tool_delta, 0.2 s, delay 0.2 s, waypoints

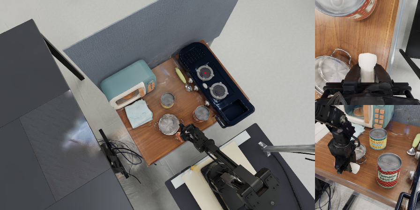R 123 837 76, -8 99 9, 60 13 -79, 18. Camera 889, 0 97 24, 100 0 0

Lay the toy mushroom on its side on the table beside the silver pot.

R505505516499500500493
